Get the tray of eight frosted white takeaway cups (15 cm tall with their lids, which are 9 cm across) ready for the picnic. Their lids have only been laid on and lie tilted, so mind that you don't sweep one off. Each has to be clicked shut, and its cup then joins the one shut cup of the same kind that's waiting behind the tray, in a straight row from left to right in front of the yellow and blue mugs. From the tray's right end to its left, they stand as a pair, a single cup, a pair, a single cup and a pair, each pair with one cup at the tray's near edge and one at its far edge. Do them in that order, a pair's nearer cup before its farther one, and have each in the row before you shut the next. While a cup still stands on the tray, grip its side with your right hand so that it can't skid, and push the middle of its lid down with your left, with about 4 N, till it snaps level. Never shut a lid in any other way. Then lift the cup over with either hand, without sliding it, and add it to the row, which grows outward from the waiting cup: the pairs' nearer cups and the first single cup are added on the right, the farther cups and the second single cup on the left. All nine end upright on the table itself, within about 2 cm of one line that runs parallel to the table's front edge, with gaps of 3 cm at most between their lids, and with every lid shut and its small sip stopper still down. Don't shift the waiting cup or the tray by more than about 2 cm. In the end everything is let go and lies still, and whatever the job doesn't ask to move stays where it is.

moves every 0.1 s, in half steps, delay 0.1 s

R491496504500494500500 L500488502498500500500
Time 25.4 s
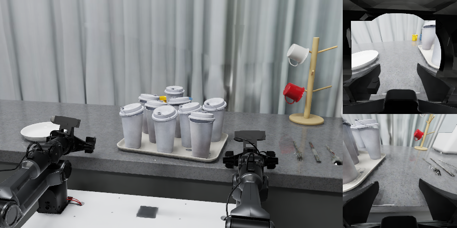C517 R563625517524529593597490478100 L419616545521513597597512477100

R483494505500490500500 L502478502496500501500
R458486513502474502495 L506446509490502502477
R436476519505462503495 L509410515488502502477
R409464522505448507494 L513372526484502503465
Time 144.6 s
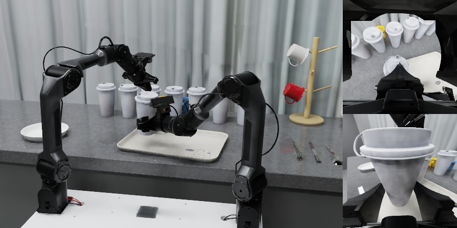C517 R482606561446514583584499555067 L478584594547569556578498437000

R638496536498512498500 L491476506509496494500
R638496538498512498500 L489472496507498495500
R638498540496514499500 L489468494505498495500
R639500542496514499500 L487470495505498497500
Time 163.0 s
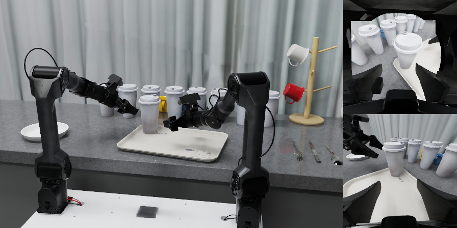C517 R503612572441528576578496562089 L458602590575546547550506414091

R492466500510496510500 L536498478494514479500
R492468500510496508500 L536492474492514479500
R492468500510496508500 L535490473492514481500
R492470500510496508500 L535490473492514481500
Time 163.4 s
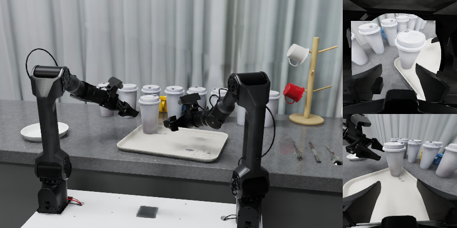C517 R503611571441528576578496562089 L458604592575545548551507414091

R494476501507498507500 L535490473490514480500
R496484503505498505500 L533490473492514481500
R498490502 L529490474493514485500
R498494502 L522490477496512491500
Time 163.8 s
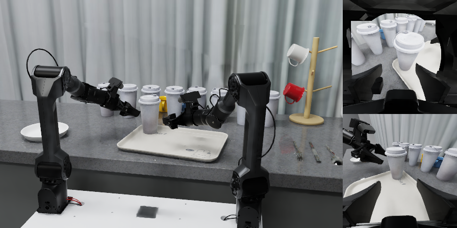C517 R502609571439524576577496563089 L460603591578542546551502414091

L515492483499510494500
L508496490499506496500
L505498495
hold
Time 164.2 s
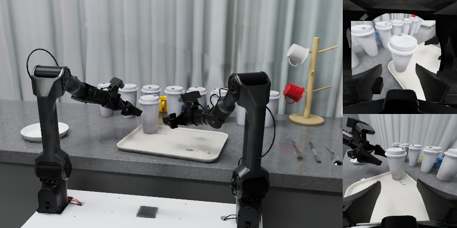C517 R502608572439523576577497563089 L462602588581540542547499412091

hold
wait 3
L509502504500502500500
L518504509500506500500
L536504519500510502500
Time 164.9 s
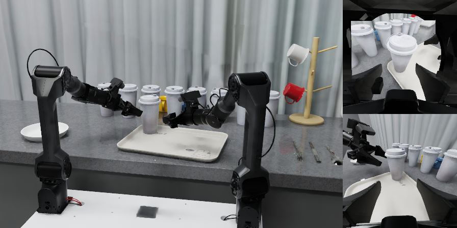C517 R502608572439523576577497563089 L463603588582540541546498411091

L550500527502514502500
L557498529504516501500
L556498527506514501500
L547496521506512501500
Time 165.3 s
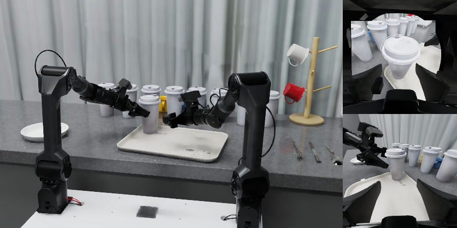C517 R502608572439523576577497563089 L471605592584540535539498408091

L538492517506510501500
L521486512506506501500
L509484506506502501500
L502488502504502501489
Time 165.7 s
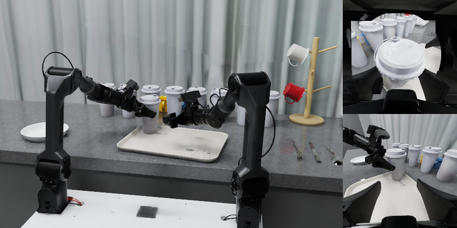C517 R502608572439523576577497563089 L477606595586540531535498406091

L500494498502502502489
L498496498502500502483
L497498496500500502489
L497496496502500502494
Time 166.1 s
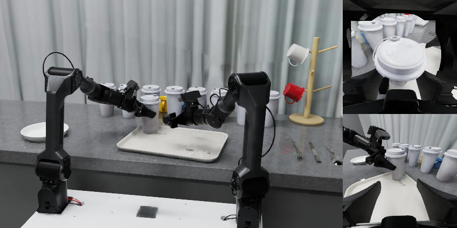C517 R502608572439523576577497563089 L477607595586540531535498406075

L497496496
L497496496
L497496496
L497496496502500502506
L497496496
L497496496
L497496496
hold
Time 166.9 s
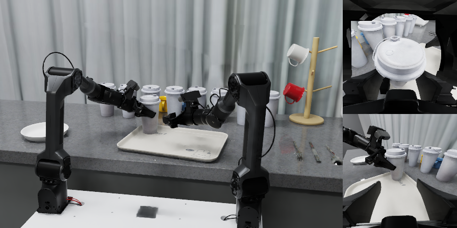C517 R502608572439523576577497563089 L477607595586540531535498406074

hold
hold
hold
hold
hold
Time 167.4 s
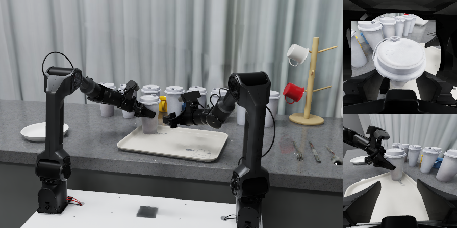C517 R502608572439523576577497563089 L477607594586541531534498406074

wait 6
L500496502
L500492500
L498478500506500499500
L498464500510500498500
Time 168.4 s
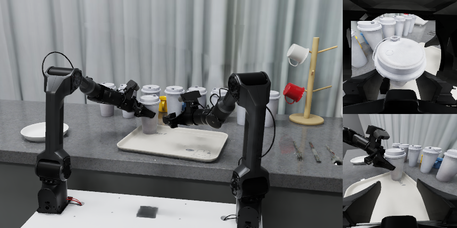C517 R502608572439523576577497563089 L476606594586541531534499406074

L498452502511500496500
L497444505513498495500
L476448515511492496500
L458454525507486496500
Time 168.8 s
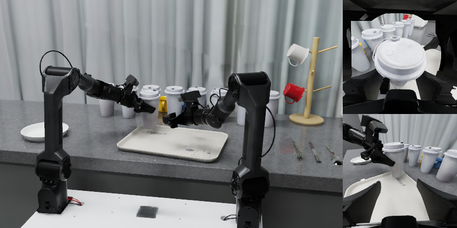C517 R502608572439523576577497563089 L476599594586537534534505406074

L425466542504474497500
L402474552500464498500
L378482561498456498500
L364488564496450499500
